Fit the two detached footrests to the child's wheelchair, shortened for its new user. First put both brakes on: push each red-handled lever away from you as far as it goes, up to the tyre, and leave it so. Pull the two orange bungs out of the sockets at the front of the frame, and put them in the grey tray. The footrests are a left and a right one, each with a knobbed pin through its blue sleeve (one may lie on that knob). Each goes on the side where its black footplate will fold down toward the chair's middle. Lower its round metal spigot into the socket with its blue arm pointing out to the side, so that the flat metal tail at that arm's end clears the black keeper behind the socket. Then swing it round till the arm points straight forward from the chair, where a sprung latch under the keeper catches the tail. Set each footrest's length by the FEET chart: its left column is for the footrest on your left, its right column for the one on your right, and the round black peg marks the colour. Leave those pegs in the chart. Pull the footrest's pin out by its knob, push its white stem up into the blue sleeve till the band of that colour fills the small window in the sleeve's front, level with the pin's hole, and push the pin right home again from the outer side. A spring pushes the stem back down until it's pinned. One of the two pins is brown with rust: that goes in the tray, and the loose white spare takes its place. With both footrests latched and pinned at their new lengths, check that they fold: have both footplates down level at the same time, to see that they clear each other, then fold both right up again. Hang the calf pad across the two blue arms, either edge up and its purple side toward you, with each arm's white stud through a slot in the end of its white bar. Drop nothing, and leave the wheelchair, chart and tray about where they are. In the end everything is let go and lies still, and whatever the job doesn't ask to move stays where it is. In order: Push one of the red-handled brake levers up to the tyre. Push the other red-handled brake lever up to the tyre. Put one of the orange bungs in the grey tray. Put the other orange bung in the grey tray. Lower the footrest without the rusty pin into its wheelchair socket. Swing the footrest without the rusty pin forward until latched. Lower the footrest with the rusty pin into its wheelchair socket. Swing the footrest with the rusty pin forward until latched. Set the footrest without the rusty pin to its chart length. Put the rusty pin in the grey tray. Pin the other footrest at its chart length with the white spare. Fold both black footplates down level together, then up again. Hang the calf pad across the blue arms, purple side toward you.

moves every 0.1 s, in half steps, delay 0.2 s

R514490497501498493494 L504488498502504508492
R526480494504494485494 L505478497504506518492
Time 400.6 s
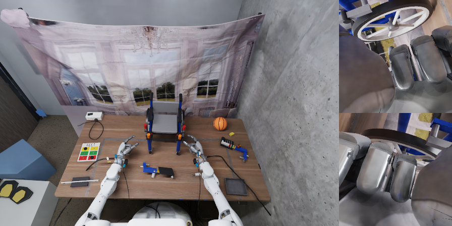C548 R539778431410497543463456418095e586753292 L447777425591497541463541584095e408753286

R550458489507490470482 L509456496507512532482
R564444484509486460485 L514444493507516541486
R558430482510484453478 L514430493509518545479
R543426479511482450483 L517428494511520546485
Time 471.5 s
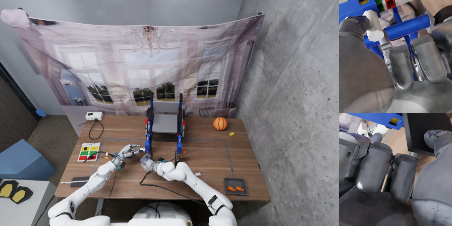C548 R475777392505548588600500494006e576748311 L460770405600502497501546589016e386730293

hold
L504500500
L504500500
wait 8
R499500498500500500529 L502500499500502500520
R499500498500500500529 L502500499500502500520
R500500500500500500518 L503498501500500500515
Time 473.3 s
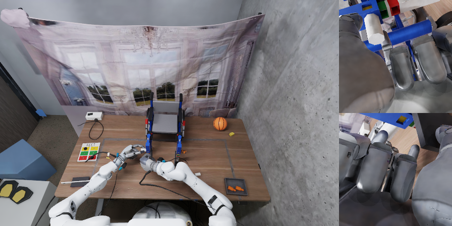C548 R475776392505547588600501494030e575748311 L462770404600502496502546589031e386730293

R506498481 L487492509
R511488463 L476486514
R525472443496500504500 L462478523
R541462433493504508500 L455474527
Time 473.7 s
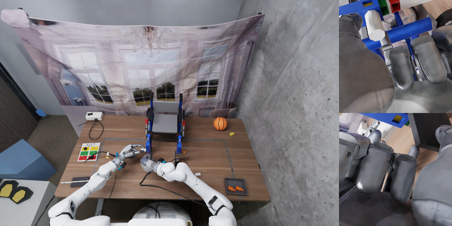C548 R476776390505548588600500494030e576749309 L461769405600501497502546589031e386730294

R585458451482512522506 L459476525
R617458467471520532506e599484429 L468482520
R651458490467528536509e612468420 L485492510
R653458494465530537507 L493498504
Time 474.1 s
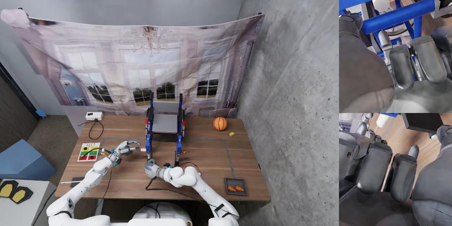C548 R482771378502556583600507493033e582751302 L454765409600502497502546589031e385727295

R648466496464532540509
R642474503464534540506
R631484507463536538508
R622488509464538540506
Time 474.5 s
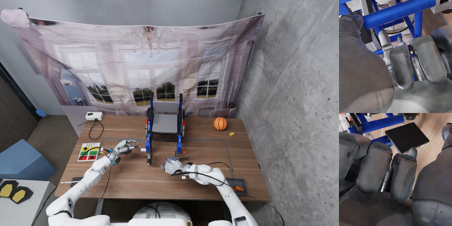C548 R508762373495575566591530472043e601745285 L452764410600502497502546589031e385727295

R607496514466538539508
R596502519466538539506e509494446
R581508525467540541508
R572512529467542541506
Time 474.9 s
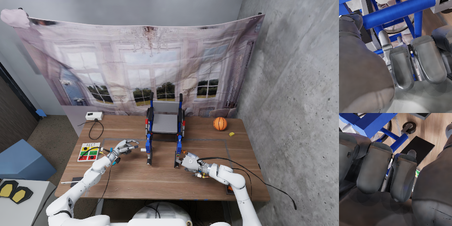C548 R532758374482588544567544440053e606742270 L452764410600502497502546589031e385727295

R553520536467542541506
R543524541468542540500
R527528545470540539500
R514532547470538539500
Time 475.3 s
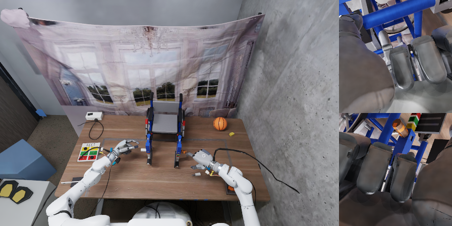C548 R544760381467589532532542415061e603745264 L452764410600502497502546589031e385727295

R505526538477530531500
R501516529486520520500
R498506514494510510500
R498500505
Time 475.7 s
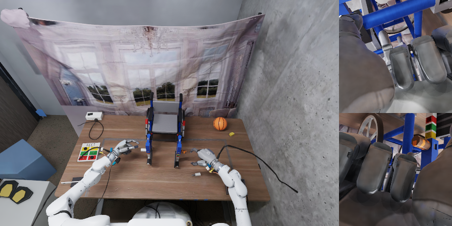C548 R548765389453584526502530405062e597750262 L452764410600502497502546589031e385727295

hold
hold
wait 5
R487500513500502500491
R475498526501504502491
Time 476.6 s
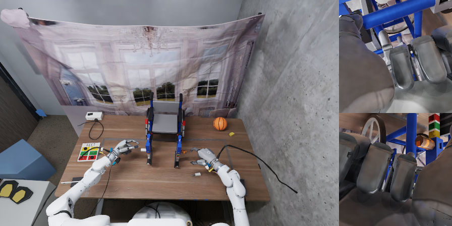C548 R548765390451583526498529404062e595752263 L452764410600502497502546589031e385727295

R457496539503504501479
R449494550504506500484
R450504543503504501489
R455514531
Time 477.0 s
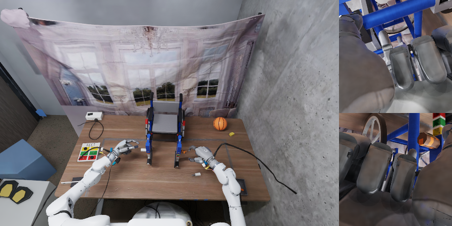C548 R543766396453584528495529404041e592754266 L452764410600502497502546589031e385727295

R470526521
R478528515
R488518508501500502467
R495506503501500502467
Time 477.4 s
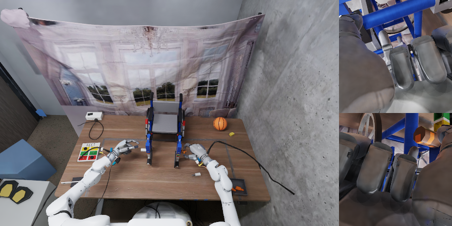C548 R536769401453583529494530405033e588756271 L452764410600502497502546589031e385727295

R500502500500500500485
R500500500500500500485
R500500500500500500485
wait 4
R508500503500494500490
R518500505500486500490
R529502506502490499490
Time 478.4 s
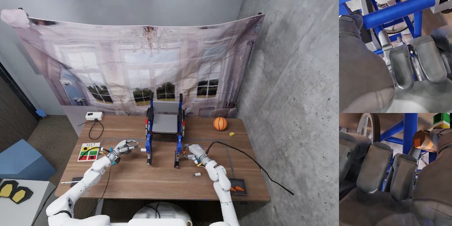C548 R535771402453583529494530405017e587756271 L452764410600502497502546589031e385727295

R538504506
R525502501
R514502502
R507500501
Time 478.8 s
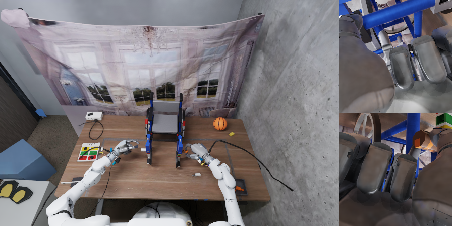C548 R538771403450582527500531405017e591754274 L452764410600502497502546589031e385727295

R505500502
R505500502
R505500502
R504500500
R504500500
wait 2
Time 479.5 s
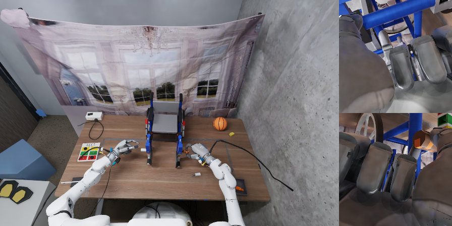C548 R539771403451583527499531405017e592754274 L452764410600502497502546589031e385727295

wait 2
R514500502
R530500501
R553504499496502497490
R564504493496504496490
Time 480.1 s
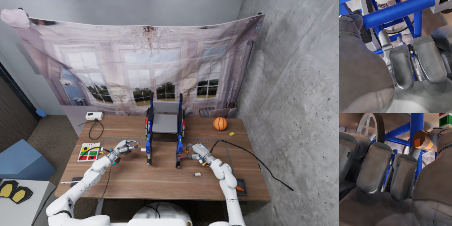C548 R541771403451583527499531405017e592753274 L452764410600502497502546589031e385727295

R587516473489510487490
R602526454481516480490
R614528442477522476490
R617526438476522474490
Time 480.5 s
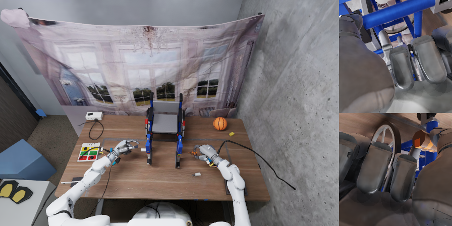C548 R556773400457587524496525403017e597750271 L452764410600502497502546589031e385727295

R619528434476522474490e536464442
R620528436476524474490e533462450
R622530435474524475490
R620530436474522475490
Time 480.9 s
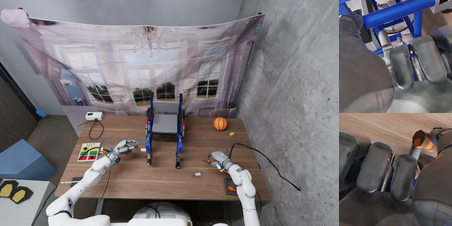C548 R581779388477596514482510402017e603744260 L452764410600502497502546589031e385727295

R621528438476522474490
R619528439474522475490
R618530440474522475490
R620530441474522475490
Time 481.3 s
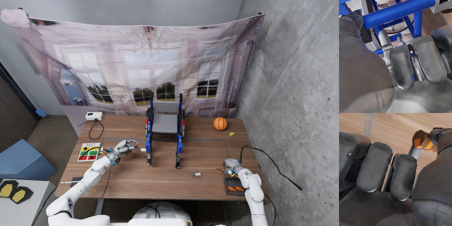C548 R606785376496600498467497406017e608738254 L452764410600502497502546589031e385727295

R604536444479520479490
R589538454482518482490
R549552469488510490490
R517560485494504496490
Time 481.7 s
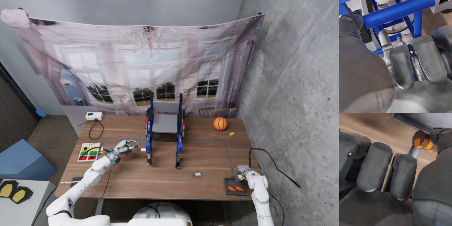C548 R627790366510598484453490412017e611734252 L452764410600502497502546589031e385727295

R498560492e498502501
R494552496e499502503
R494530496498498501519
R494516496498498501519
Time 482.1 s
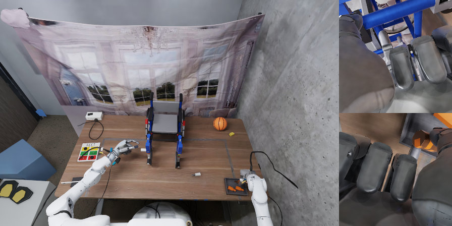C548 R634799363514597478448488415017e611734252 L452764410600502497502546589031e385727295

R496506500498498501514
R495504498
R493504499
R493504499
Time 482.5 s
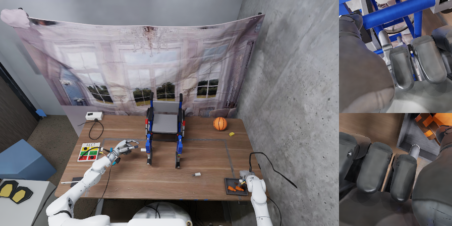C548 R634803362514596477448488415031e611734252 L452764410600502497502546589031e385727295

R494502501
R496500502
hold
hold
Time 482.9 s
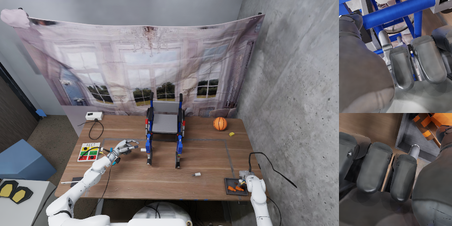C548 R634803362514596477449487415031e611734252 L452764410600502497502546589031e385727295

hold
R497482499
R496462500
R481440507504496504500
R467430510507492510500
R429466515512478525514
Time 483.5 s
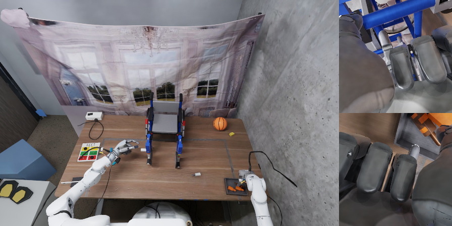C548 R632799362512597477450486415031e612733252 L452764410600502497502546589031e385727295

R400504518517468539514
R386530514516464546517
R384532517517464547511
R382534518519464547513
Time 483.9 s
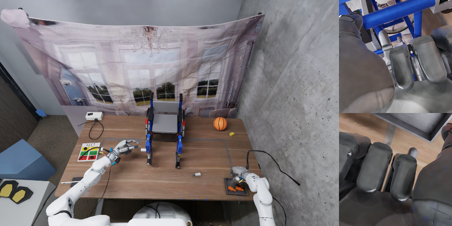C548 R614794366495599487469486406046e611734251 L452764410600502497502546589031e385727295

R380536519517462547510
R394534516513466540506e495518572
R413528518512472534500
R440520514507482523500
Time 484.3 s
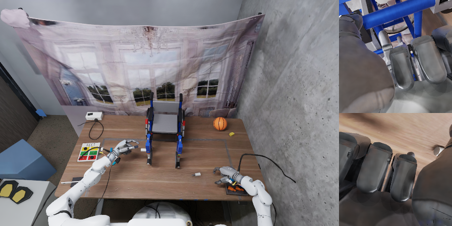C548 R589799369465593494500494400061e609738259 L452764410600502497502546589031e385727295

R459514511503488516500
R480504510503496510500
R495502507
hold
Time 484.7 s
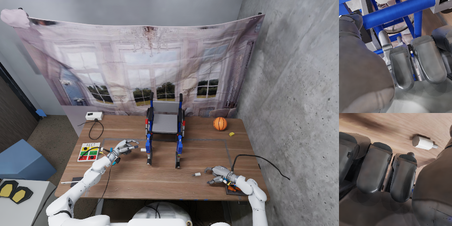C548 R578802371452587493513500401061e608741270 L452764410600502497502546589031e385727295

hold
hold
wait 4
R487504511500498500491
R476508523500498500491
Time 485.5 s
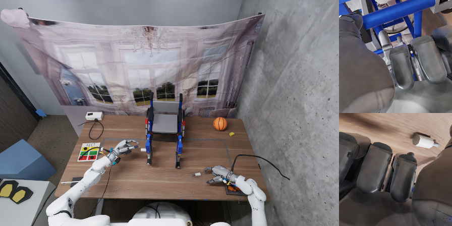C548 R577802372451587494513500401061e607741271 L452764410600502497502546589031e385727295

R459512538502496499480
R449514545502494499484
R452520535500496500490
R461526524
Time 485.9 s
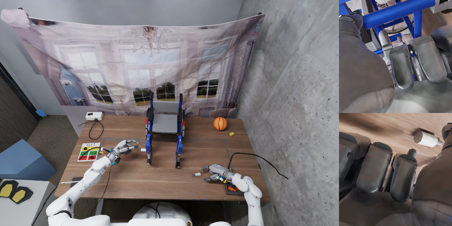C548 R573804375451587493514500401045e605743274 L452764410600502497502546589031e385727295

R472532507
R478530500
R490516498500498500467
R496504500500498500467
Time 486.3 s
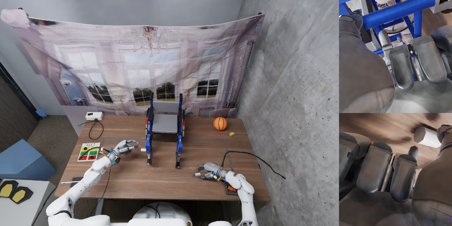C548 R565810380451587492516500401033e601746280 L452764410600502497502546589031e385727295

R501500502500500500485
R502500499500500500485
R502500499500500500485
hold
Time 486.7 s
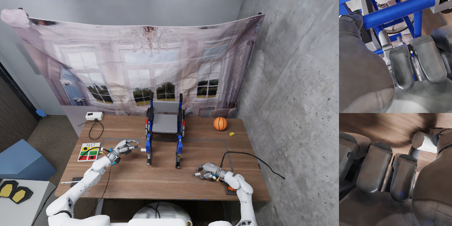C548 R564811380451587492516500401017e601746280 L452764410600502497502546589031e385727295

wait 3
R502482499 L500496491508504507500
R500464500 L500494482517508516500
R512434514504502500490 L498488470531514527505
R523414524506504499490 L498484461539520534505
R522396554515510499490 L496480460543520537506
R512390574520512499490 L496480460545520538500
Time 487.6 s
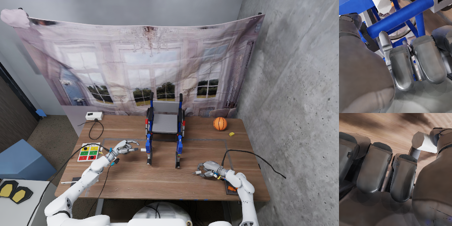C548 R565802382450586493515501401017e602745278 L453763405598518490504532595034e384725295

R466394575521512501490 L501480462547520537505
R427400569519512502490 L505480464545522536500
R405420551514506502490 L511480468545522536506
R408436539512504501490e480516505 L515478472547522537505
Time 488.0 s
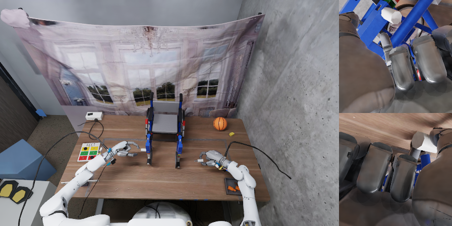C548 R564783395451587508506512401017e603744278 L453762395587548486514503599040e381721294

R427456525509502500490e487510504 L523480473547522537506
R444470514507502501490 L525482474547522537500
R472486507 L532484475547522537505
R487492502 L536484478546522535500e491488487
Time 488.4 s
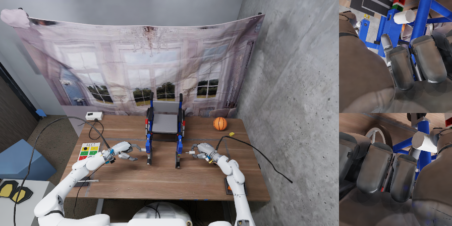C548 R550772402451586515503519402017e600747279 L455761389570571492530482594046e379716294

R498498501 L543488479545522536506e496494487
L548492481545522536505
L554494482546524535506
L557498485546524535500
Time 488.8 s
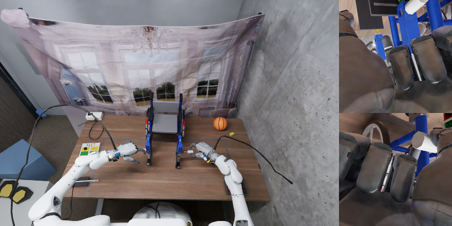C548 R547771403451585517502520402017e598748279 L462761385547588508551465578052e377713291

L564502486545524536505
L572502487545524536500
L575502490545524536500e519540515
L579502492546524535500e527548523
